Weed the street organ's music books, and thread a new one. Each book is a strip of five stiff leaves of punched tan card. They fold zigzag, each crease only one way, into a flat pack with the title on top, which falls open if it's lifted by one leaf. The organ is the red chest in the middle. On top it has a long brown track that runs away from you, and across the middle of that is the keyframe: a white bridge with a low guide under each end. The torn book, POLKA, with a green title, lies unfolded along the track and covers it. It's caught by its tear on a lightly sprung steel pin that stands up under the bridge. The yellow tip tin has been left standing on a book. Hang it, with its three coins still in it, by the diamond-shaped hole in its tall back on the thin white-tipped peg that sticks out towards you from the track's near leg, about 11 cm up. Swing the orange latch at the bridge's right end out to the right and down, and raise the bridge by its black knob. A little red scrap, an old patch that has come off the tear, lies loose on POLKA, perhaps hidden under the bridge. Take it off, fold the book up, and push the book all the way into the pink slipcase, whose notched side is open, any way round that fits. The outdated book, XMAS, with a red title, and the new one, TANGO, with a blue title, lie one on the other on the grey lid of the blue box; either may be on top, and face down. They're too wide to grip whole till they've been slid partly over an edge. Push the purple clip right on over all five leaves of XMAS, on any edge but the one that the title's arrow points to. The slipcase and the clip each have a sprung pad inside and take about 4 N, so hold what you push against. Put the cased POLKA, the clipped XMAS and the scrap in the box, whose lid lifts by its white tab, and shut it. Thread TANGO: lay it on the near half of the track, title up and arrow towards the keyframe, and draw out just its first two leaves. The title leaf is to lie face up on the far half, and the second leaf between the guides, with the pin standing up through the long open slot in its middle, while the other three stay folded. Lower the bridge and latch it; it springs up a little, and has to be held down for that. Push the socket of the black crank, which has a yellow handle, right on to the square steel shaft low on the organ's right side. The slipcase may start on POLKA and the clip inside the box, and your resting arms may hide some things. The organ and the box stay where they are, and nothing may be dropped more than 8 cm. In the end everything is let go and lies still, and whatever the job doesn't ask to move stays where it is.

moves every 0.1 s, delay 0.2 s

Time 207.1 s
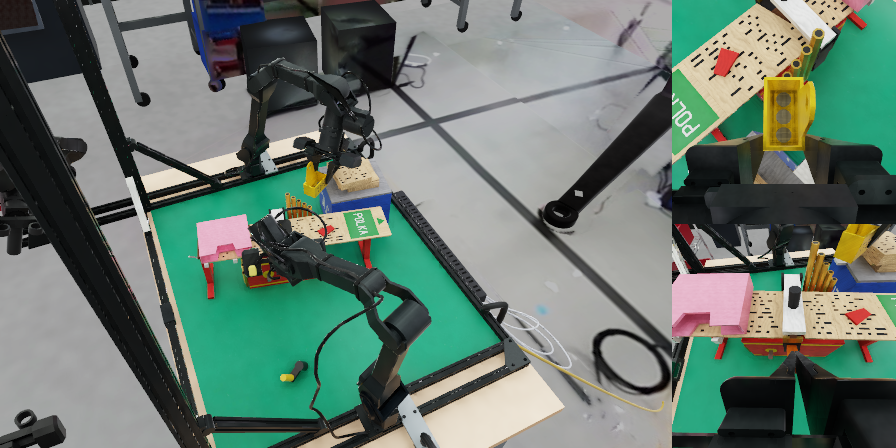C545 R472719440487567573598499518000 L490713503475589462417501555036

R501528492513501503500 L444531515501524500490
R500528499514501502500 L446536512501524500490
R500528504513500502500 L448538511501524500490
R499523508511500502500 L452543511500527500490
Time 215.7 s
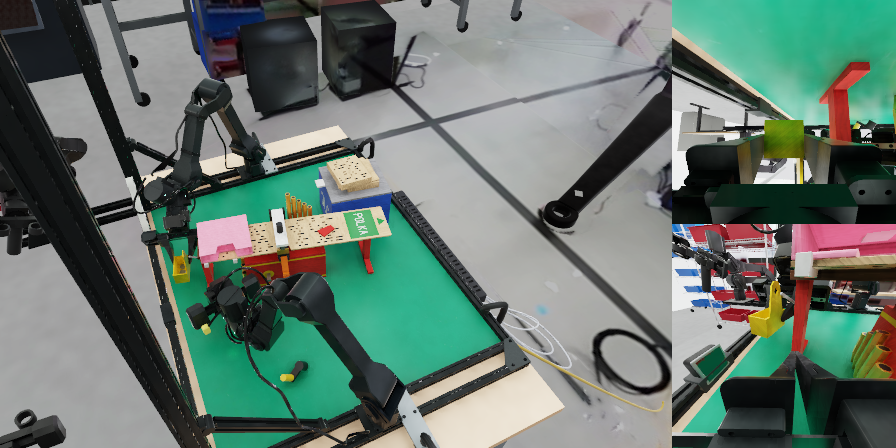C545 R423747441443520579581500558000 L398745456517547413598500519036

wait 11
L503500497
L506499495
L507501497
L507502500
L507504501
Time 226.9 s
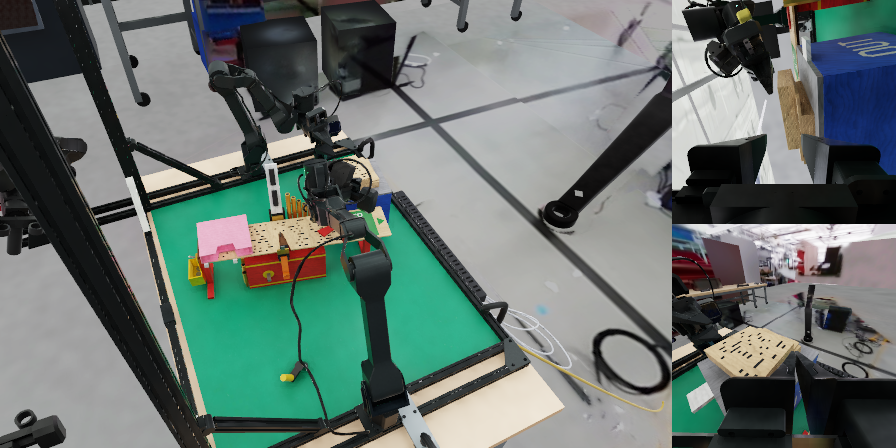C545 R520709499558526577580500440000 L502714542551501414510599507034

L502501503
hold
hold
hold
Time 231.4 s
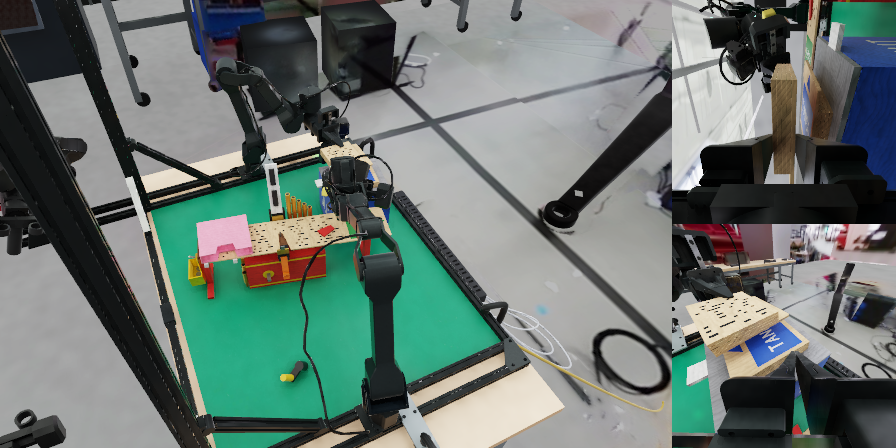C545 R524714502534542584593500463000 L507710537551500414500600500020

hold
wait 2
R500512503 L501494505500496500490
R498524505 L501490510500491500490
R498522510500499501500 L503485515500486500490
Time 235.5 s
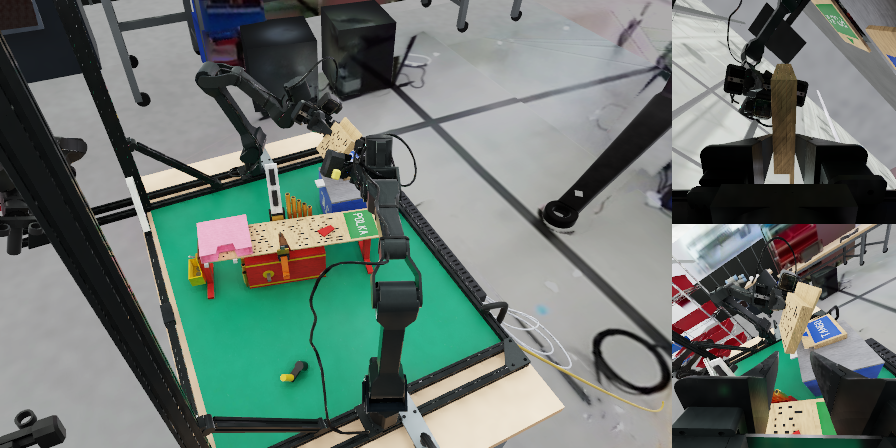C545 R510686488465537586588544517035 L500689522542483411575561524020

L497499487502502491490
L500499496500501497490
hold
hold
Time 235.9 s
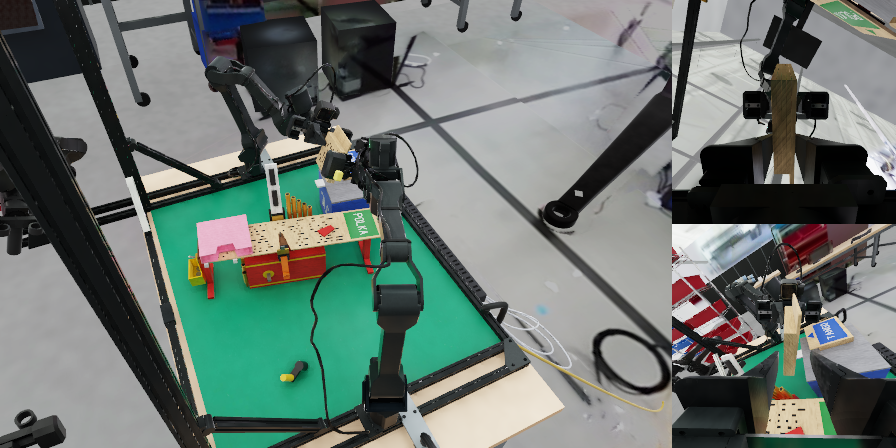C545 R510684486461535585587543522035 L497689513533480408588543522020

hold
hold
R496503507
R491507513501501500500
R490508516
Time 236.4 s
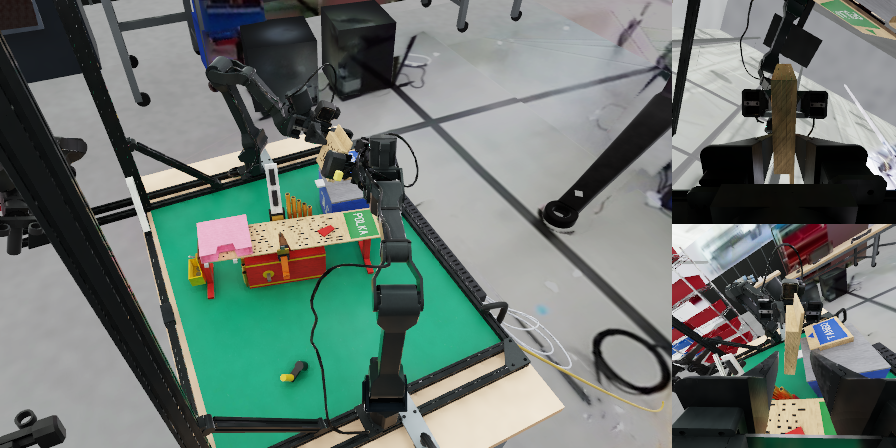C545 R509684487461535585587543522035 L497689513533480408587544522020

R492508516
R494505515
R494505514
R496503509501500500464
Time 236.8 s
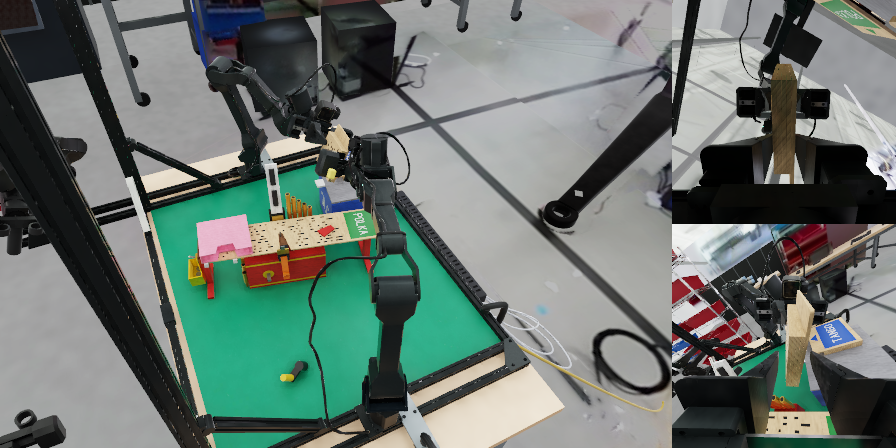C545 R506687493462534586588543522035 L497689513533480408587544522020

R499501503501500501464
R500501500500500501477
R500500500500500500481
R500500500500500499481
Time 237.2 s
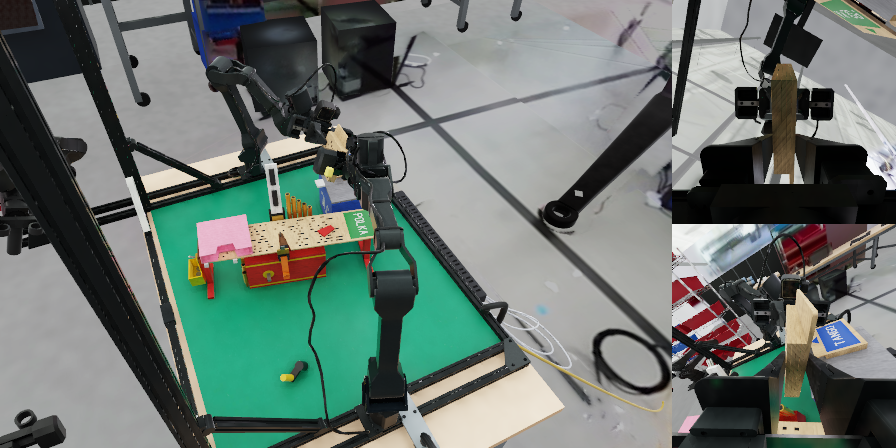C545 R505688495462534586587544521020 L497689513533480408587544522020

R500500500500500500481
hold
hold
hold
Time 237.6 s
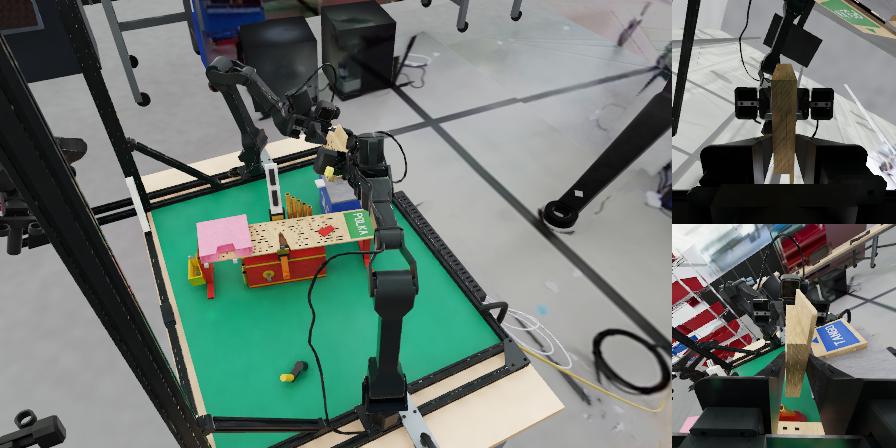C545 R505689495462534586587544521020 L497689513533480408587544522020

hold
L500500500500500499518
L500500500500500500518
L500500500500500500515
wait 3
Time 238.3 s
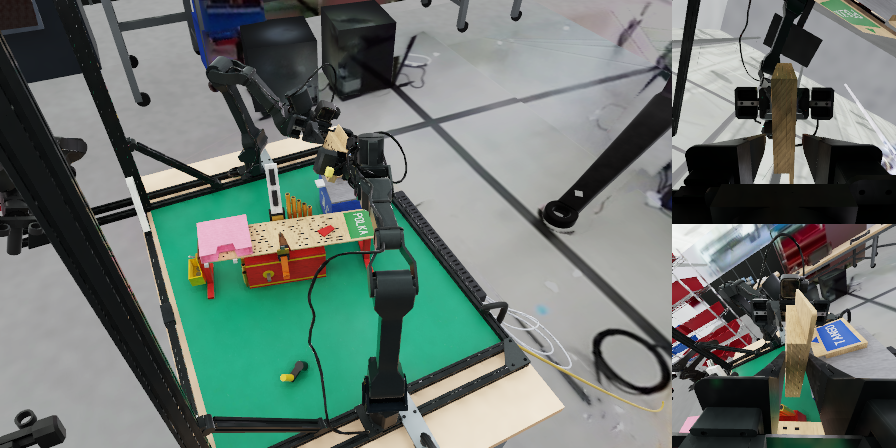C545 R505689495462534586587544521020 L497689513533479408587544522036

hold
L495503513
L491506525
L492513536502499505500
L495517541502499510500
L504527539500498521500
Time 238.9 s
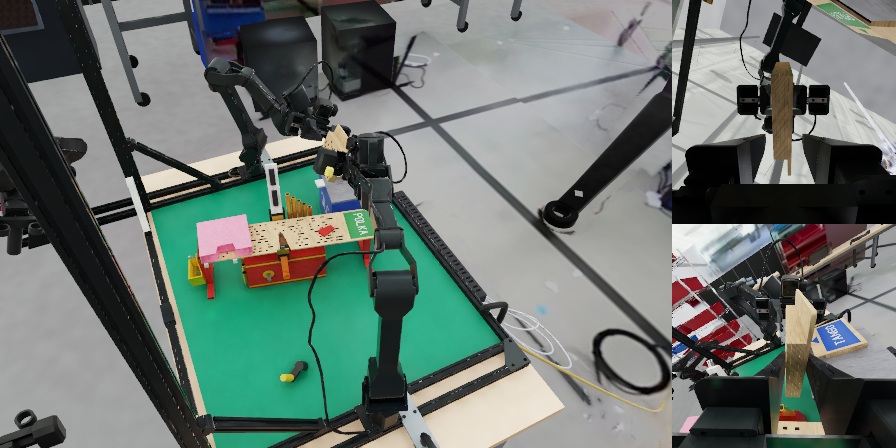C545 R505689495462534586587544521020 L496690520534480408587544523036

L510535532497499530500
L514534530494498534500
L513530531492498533500
L514524535490497533500
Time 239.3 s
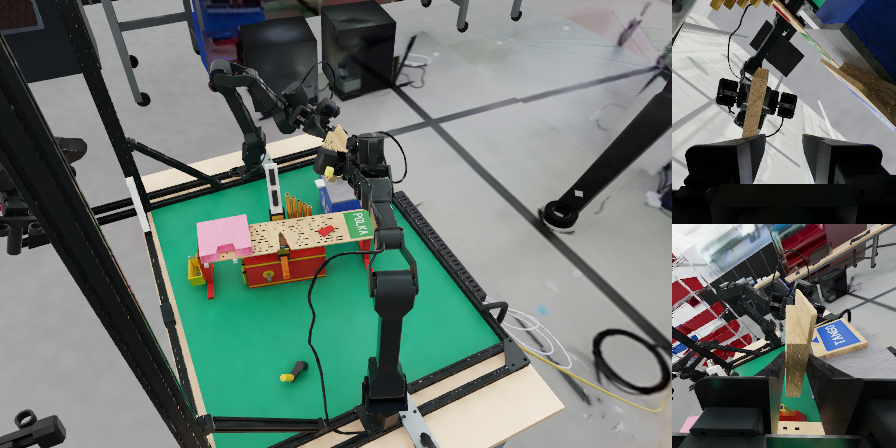C545 R505689495462534586587544521020 L498701535541490409569569523036

L514520537489497533500
L515524528488497530500
L516531518487497528500
L514528507489497522500
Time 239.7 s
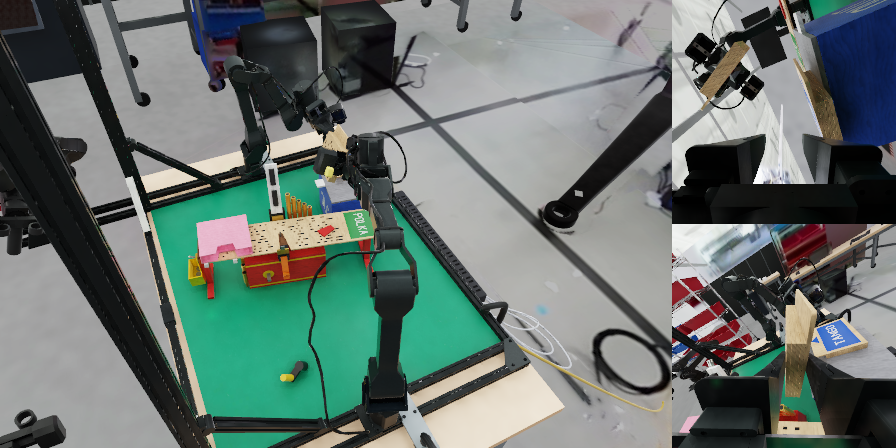C545 R505689495462534586587544521020 L505711549548497412529595513036

L512521502492497516500
L506511499496498508500
L502503500499499503500
hold
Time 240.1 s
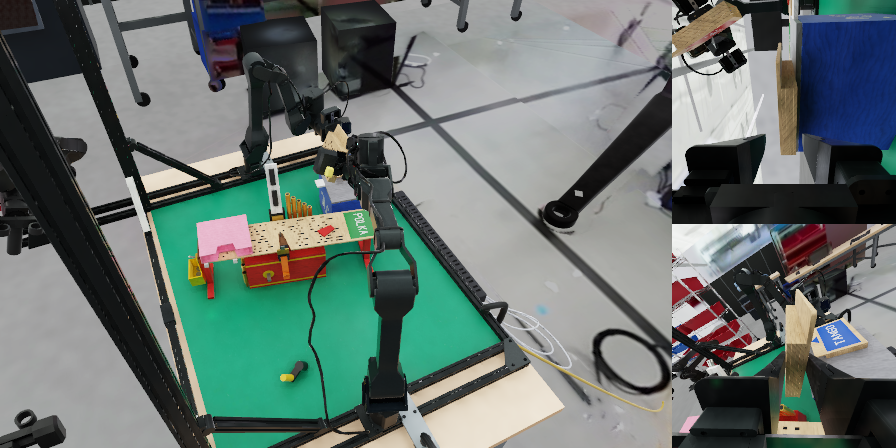C545 R505689495462534586587544521020 L510721552552500414502600501036

hold
hold
hold
L506500490
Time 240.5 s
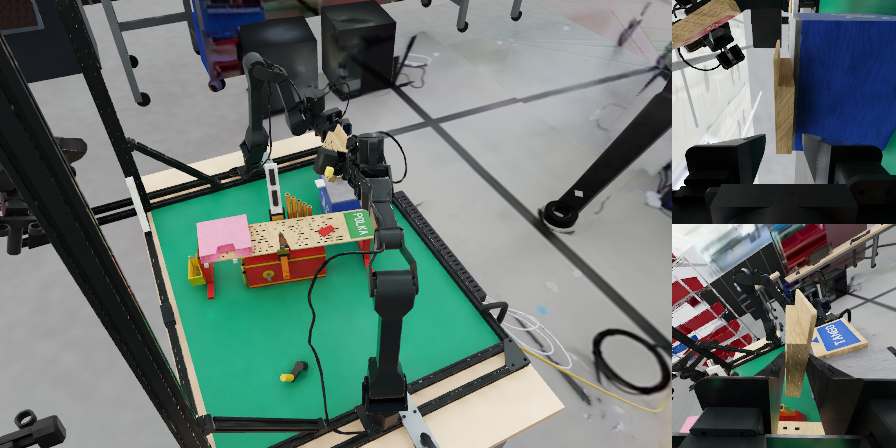C545 R505689495462534586587544521020 L510721552552500415500600500036

L512499481
L514500478499501500500
L512500481
L506500489500500500464
L502500496500500500464
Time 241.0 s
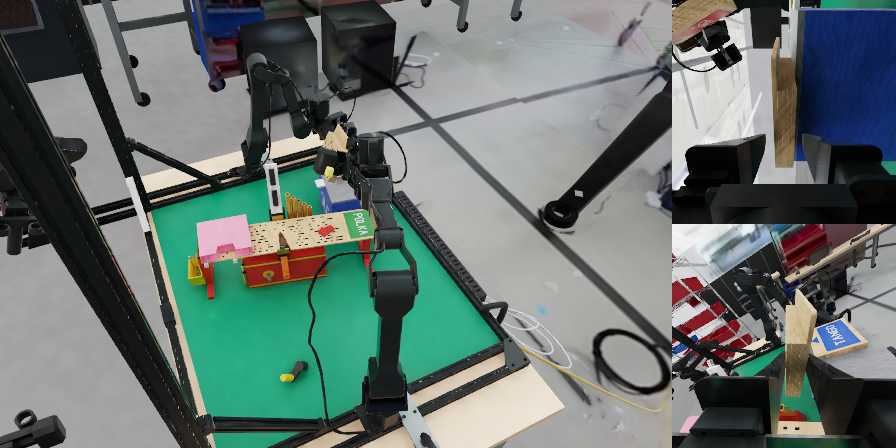C545 R505689495462534586587544521020 L514721545551500414500600500036

L501500501500499500478
L500500500500500500482
L500500500500500500482
L499500500500500500482
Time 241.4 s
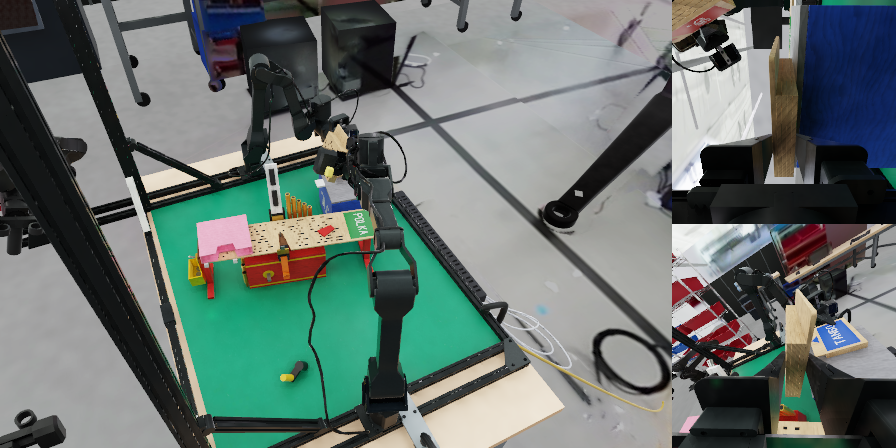C545 R505689495462534586587544521020 L516721543552500414500600500020

L500491500
L500482500
L500478500
L499479500
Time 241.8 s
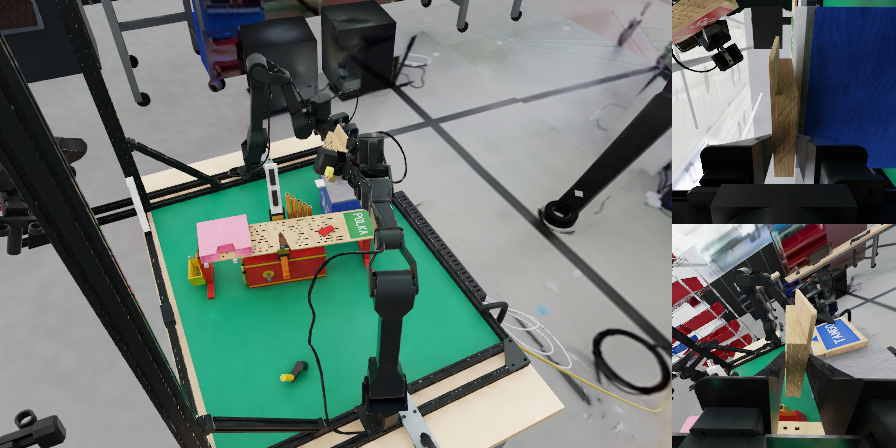C545 R505689495462534586587544521020 L516719543552500414500600500020

L499488500
L500495500
hold
hold
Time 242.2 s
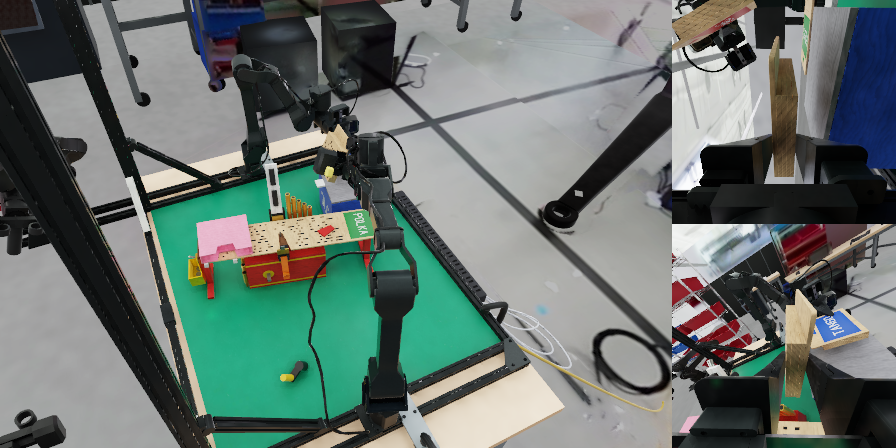C545 R505689495462534586587544521020 L515713543552500414500600500020

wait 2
L490500494501501501490
L480500488502503504490
L466502480502504507490
L459503477502505510490
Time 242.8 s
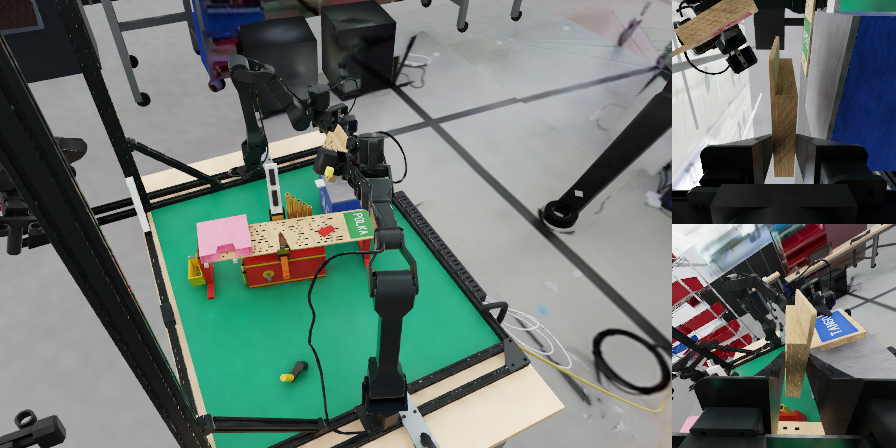C545 R505689495462534586587544521020 L513712542551501414499600501020

L457502476501504513490
L460499477501503515490
L463495479501501518490
L465492481500500521490
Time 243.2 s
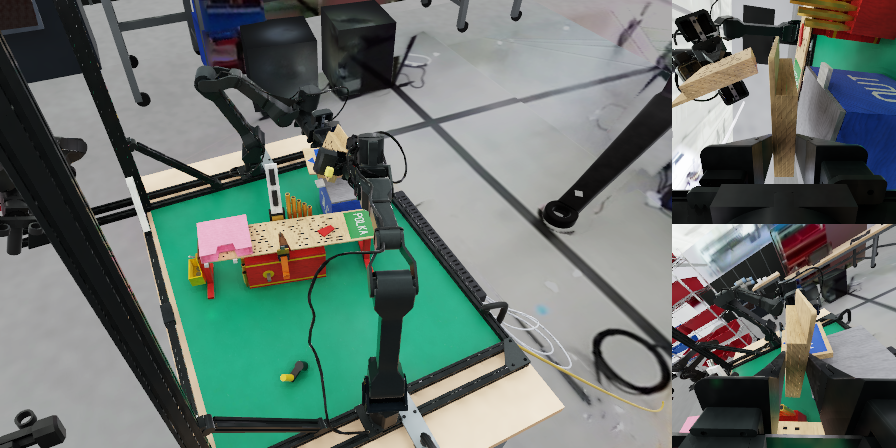C545 R505689495462534586587544521020 L498712533545510411484599504020

L468491483501497526490
L471492485503495530490
L473496489508493531490
L476500493511491531490
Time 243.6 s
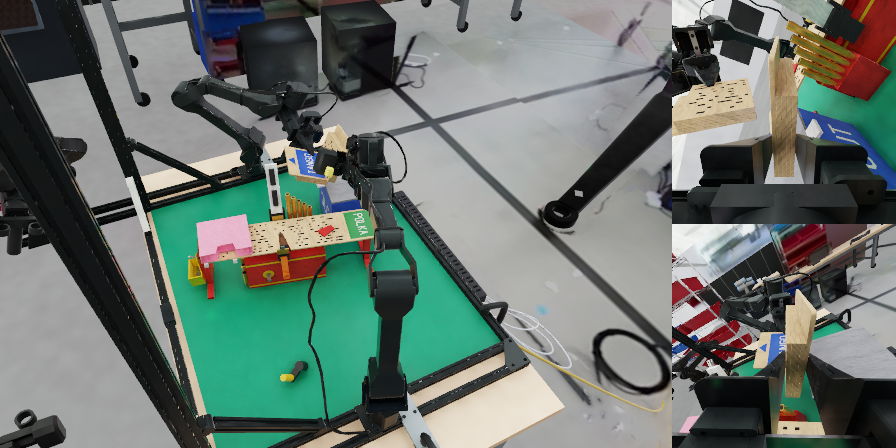C545 R505689495462534586587544521020 L484710525541526412454589505020

L479506500519490525490
L481511505525491520490
L483517510530494513490
L485520513533498508490
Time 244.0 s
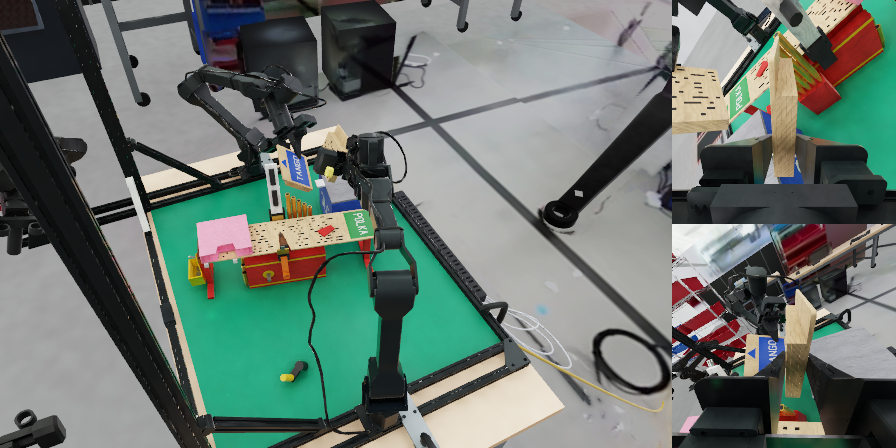C545 R505689495462534586587544521020 L475711523535558426423563513020

L486520514534503505490
L486519515534505504490
L486520516534507504490
L487521516534509503490
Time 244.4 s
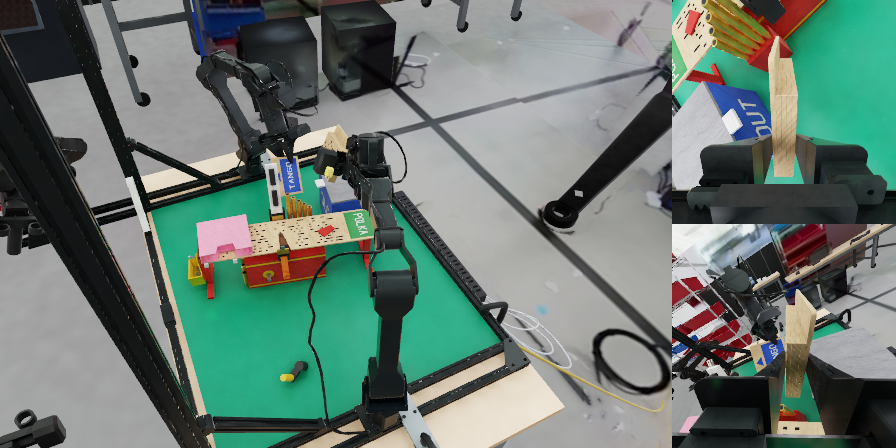C545 R505689495462534586587544521020 L468718528527588461417542537020

L489523515533509504490
L489526514533508505490
L492527511524505504490
L495527508516503503490
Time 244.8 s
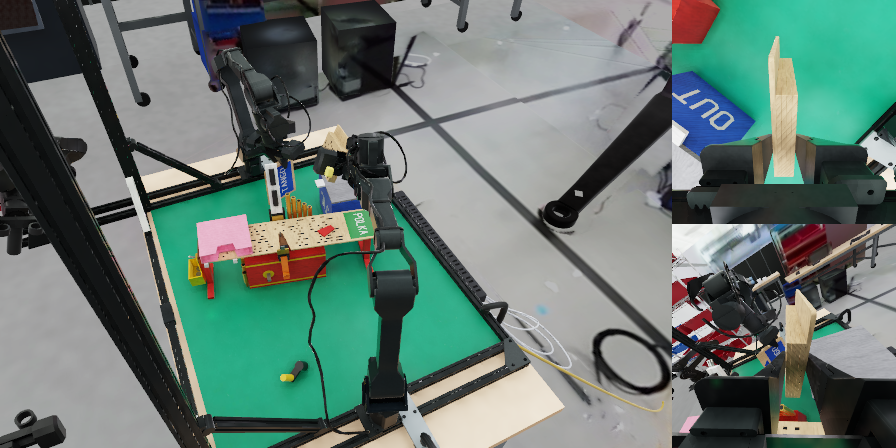C545 R505689495462534586587544521020 L463726534520598502422515561020

L497525505507501502490
L499521502
L500512500500500500518
L500504500500500500518
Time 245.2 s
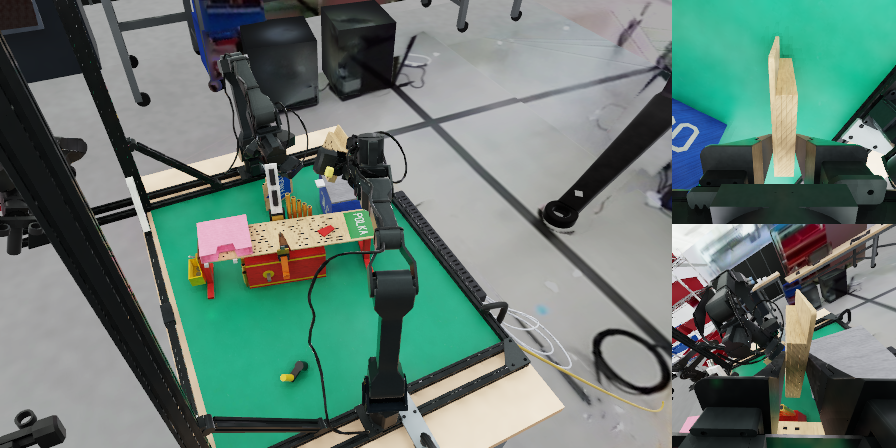C545 R505689495462534586587544521020 L462736536517596520424500565020

L500500500501500500515
hold
hold
hold
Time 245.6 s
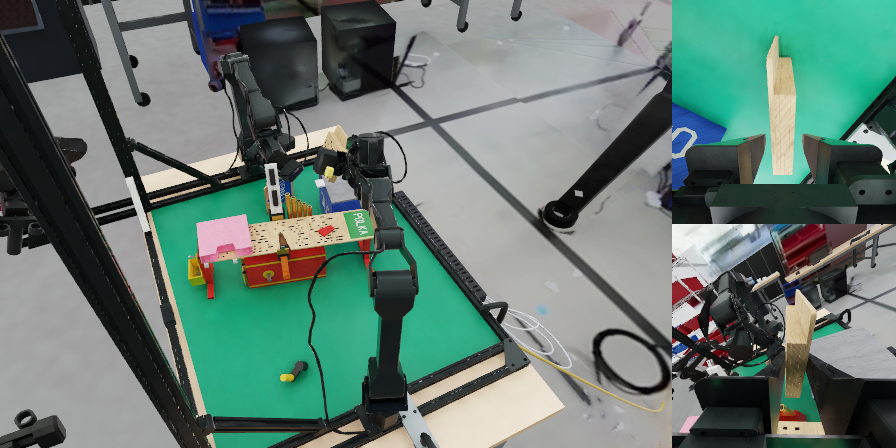C545 R505689495462534586587544521020 L462738536517597520424500565036

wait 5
R495500492498500498490 L498488498
R491500485496499497490 L495475496
R487500477494498496490 L499469491496498496500
R487501474493498496490 L504470487493495492500
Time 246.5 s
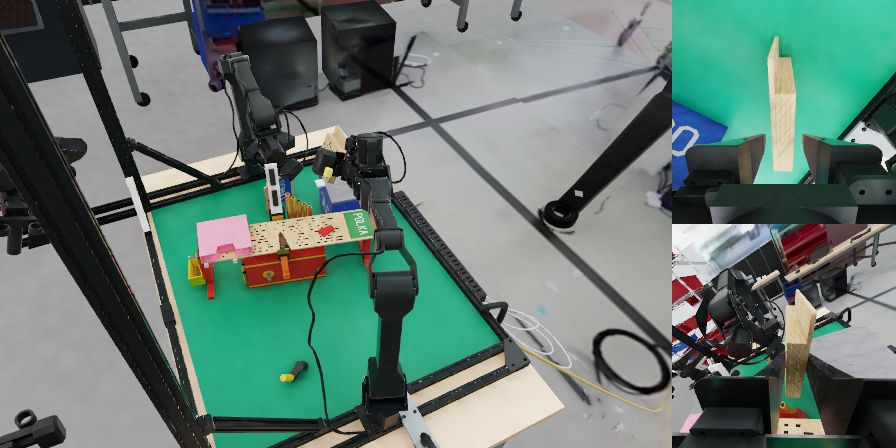C545 R504689494462536585588543521020 L461735535517596520424500565036

R489501477494499496490 L515477481487490485491
R492501483496499497490 L523484479483486479491
R496501491 L527490478480485477495
R499501497 L527493478479485477500
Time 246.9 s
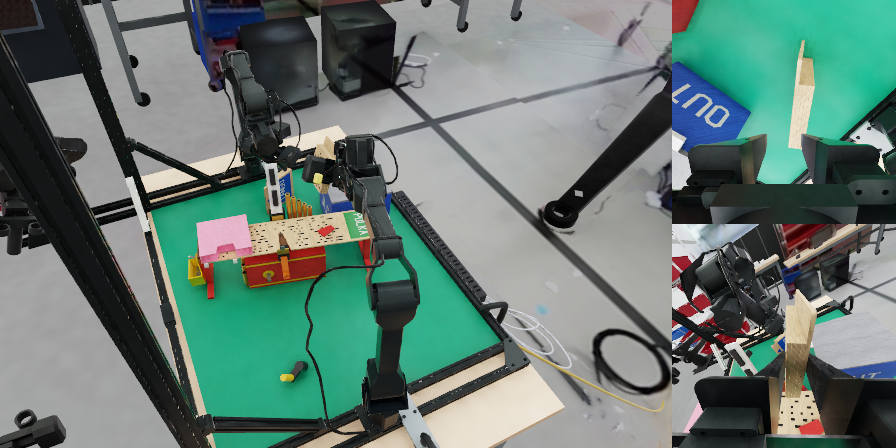C545 R499688484462544581589540520020 L464724530530595511420519557031

L526494479478485479500
L526494480478485479500
L526493481478484480500
L525493481477484480500
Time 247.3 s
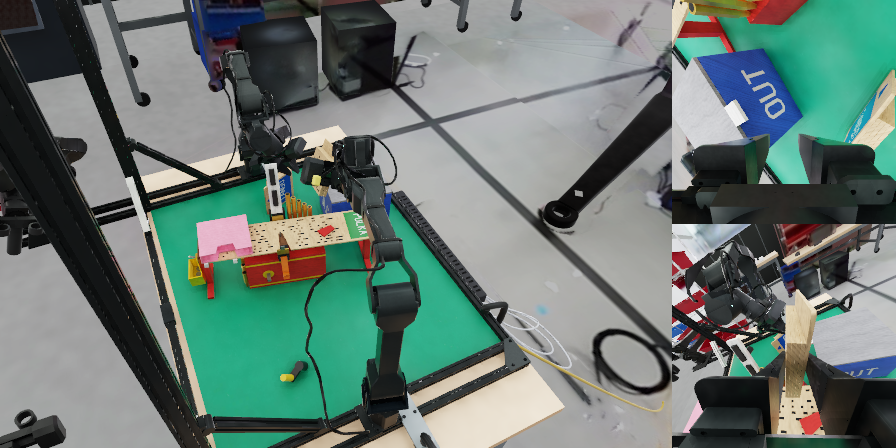C545 R498689483463546581590539519020 L475722522558582494423557529028

L522493482477485480500
L519495484478486480500
L510501492483489477500
L502507499489491475500
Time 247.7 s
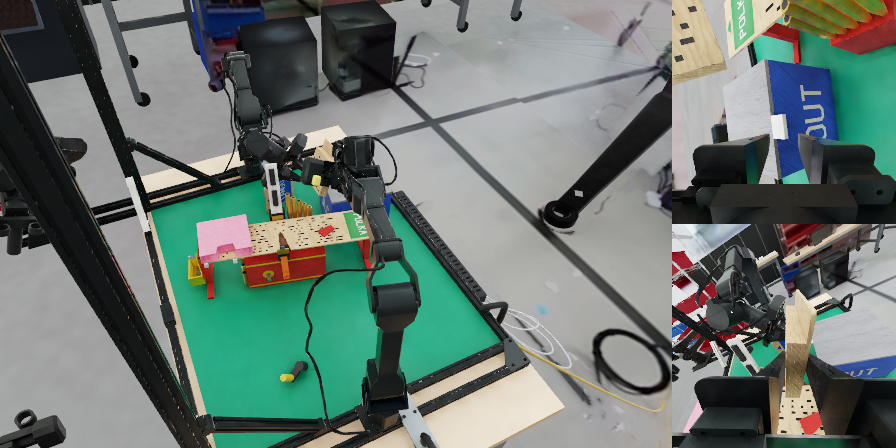C545 R498689483463546581590539519020 L484719515580558487440580492028

L496510505497494479500
L495509508501496484500
L497506506501498492500
L499502502
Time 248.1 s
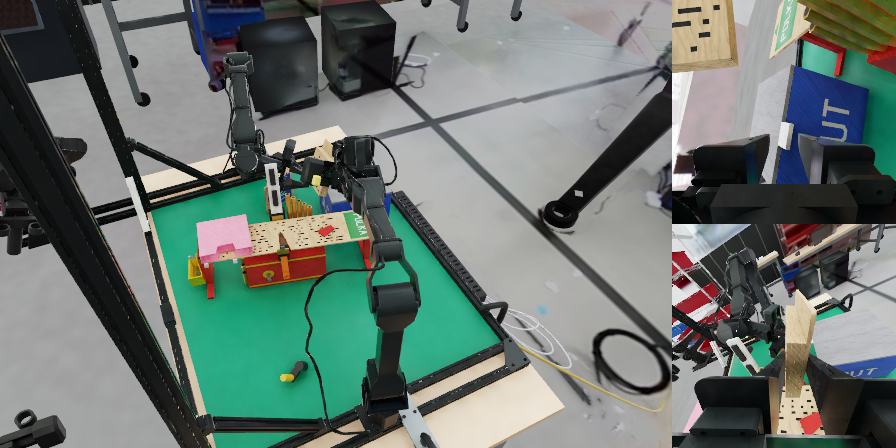C545 R498689483463546581590539519020 L484722515595530490469592476028

hold
hold
hold
hold
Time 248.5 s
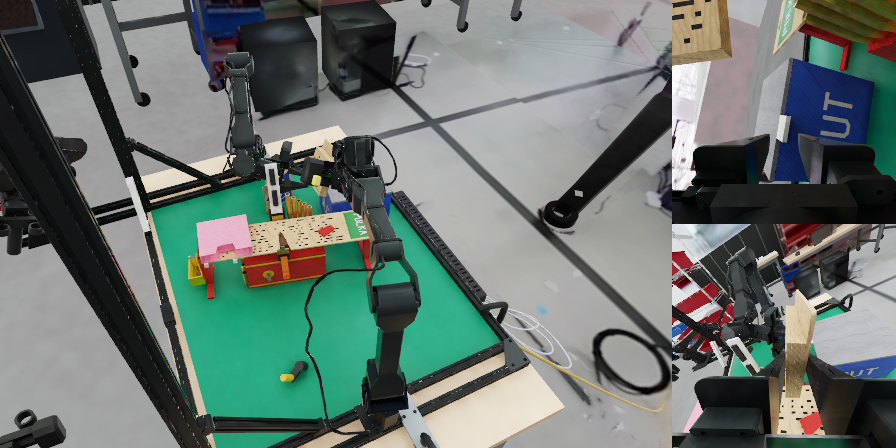C545 R498689483462546581590539519020 L483723516596525491474594477028

L504501500
L509503501
L514504500
L516504500
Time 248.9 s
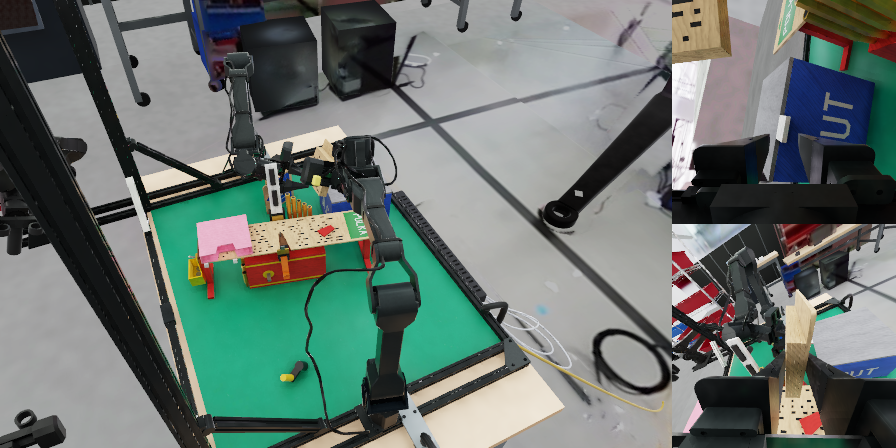C545 R498689483462546581590539519020 L484723516596525491473593476028

L515504499
L513503498
L507502499
L502501500
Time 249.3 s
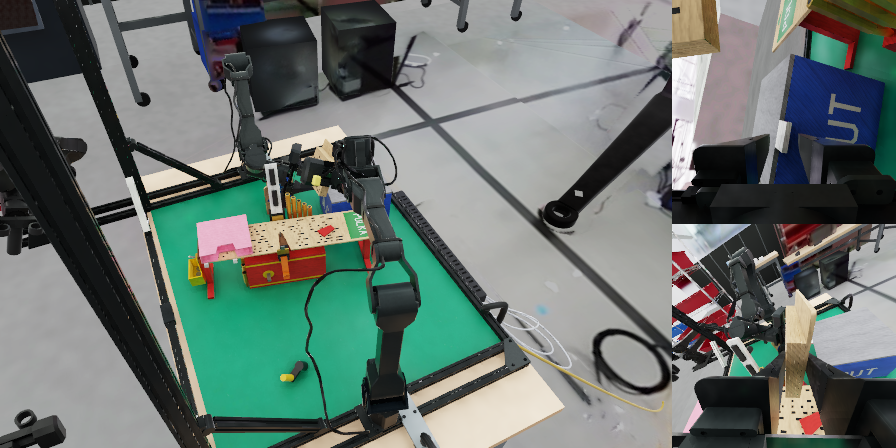C545 R498689483462546581590539519020 L490725516596525491473593476028

L501490500503502500494
L502481500506503500494
L505469501509504500500
L507463502510504501500
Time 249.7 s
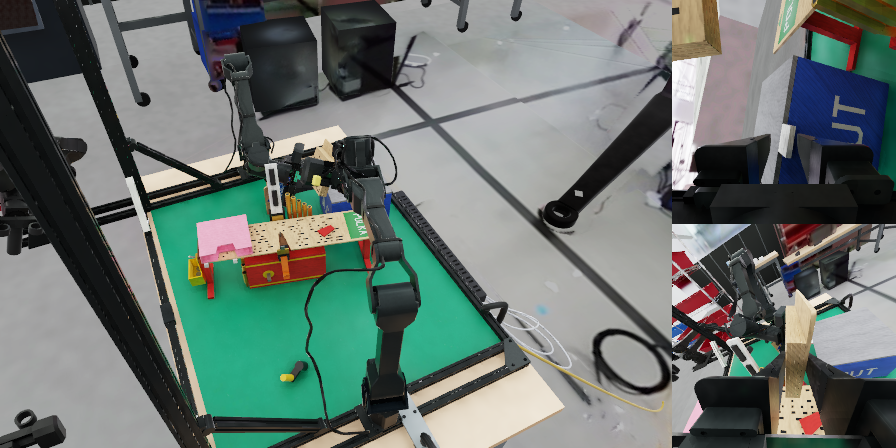C545 R498689483463546581590539519020 L492723515596526490473594479025

L511459502504508508500
L514458503497512515500
L517460503490514519500
L518463504487514520500
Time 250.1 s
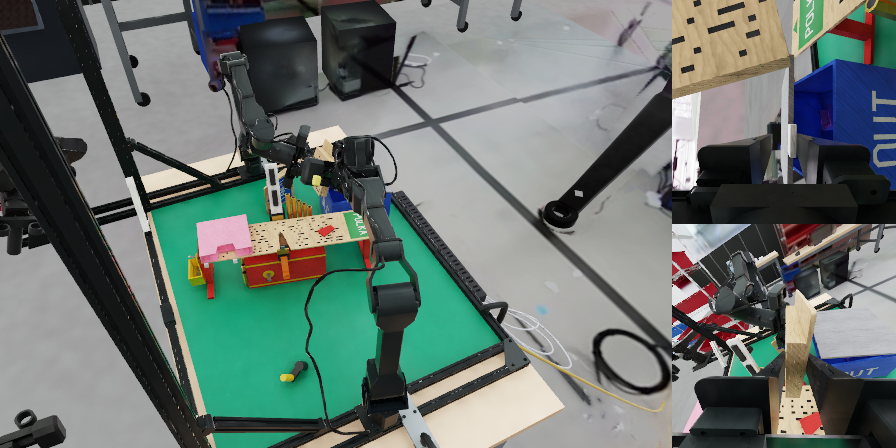C545 R498689483463546581590539519020 L495708516593534485465593490023

L520467506487512520500
L521468506486512520500
L527468508482509517500
L532468510479507514500
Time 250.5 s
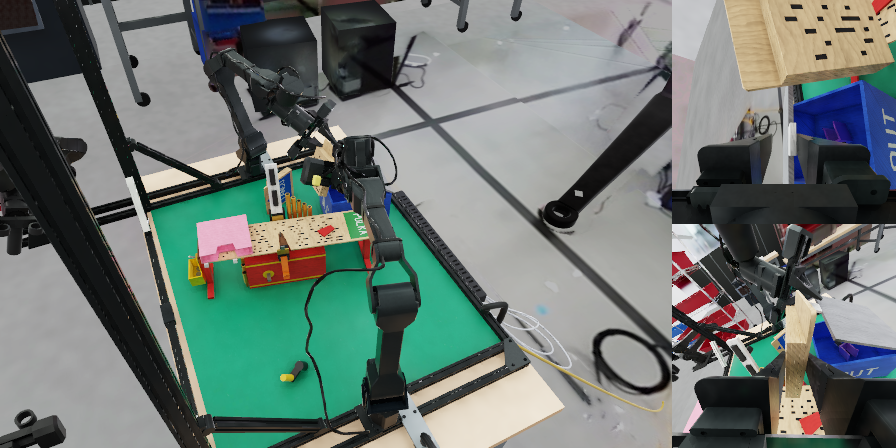C545 R498689483463546581590539519020 L504695519575554462437576484023

L538470512476501511500
L543472513474497510500
L546480513474498516500
L548486512475502521500
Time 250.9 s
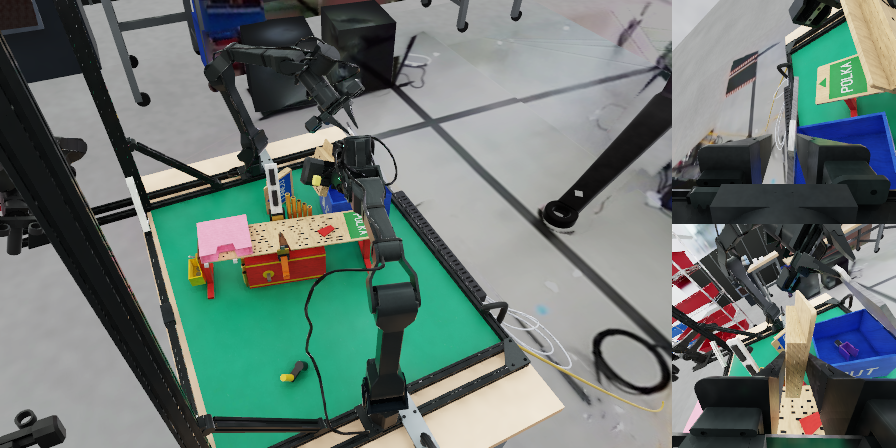C545 R498689483463546581590539519020 L518683523562552442423555467023

L542493510478503522500
L537497508480502520500
L530499506484501516500
L525501506487500513500
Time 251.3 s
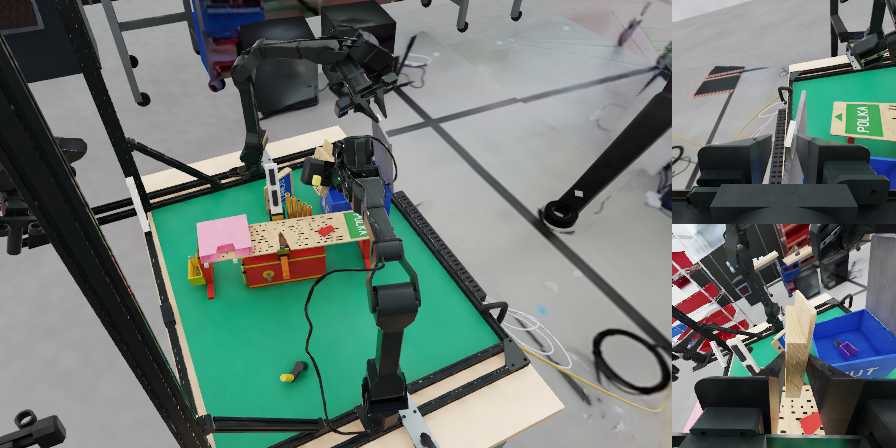C545 R498689483463546581590539519020 L536680528549546426413519454023

L521502506489500511500
L520503505489499510500
L512502503494499506500
L504501501
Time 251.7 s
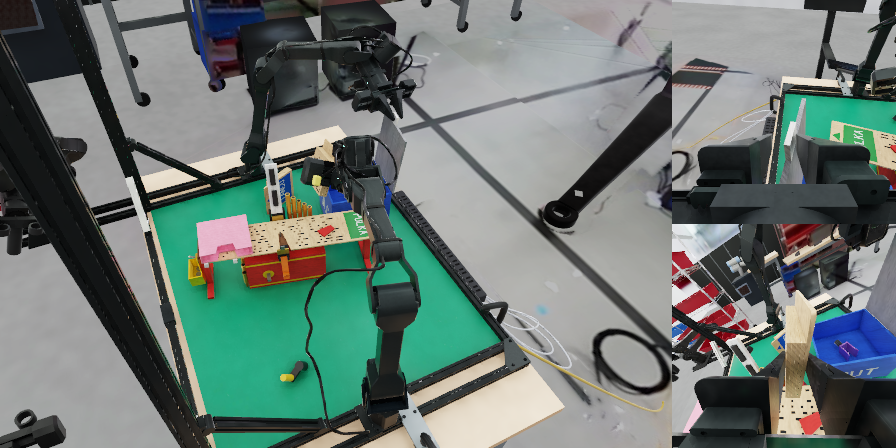C545 R498689483463546581590539519020 L546681530542540418412494453023

hold
hold
hold
L494494511
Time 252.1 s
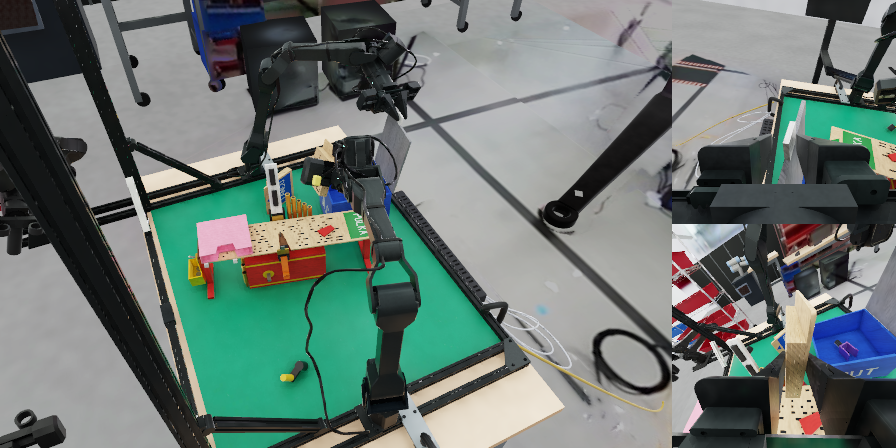C545 R498689483463546581590539519020 L548682530541538417413489452023

L488489523
L478487522503501504532
L471489513507502508532
L465499500514502515521
L463510494518501519500
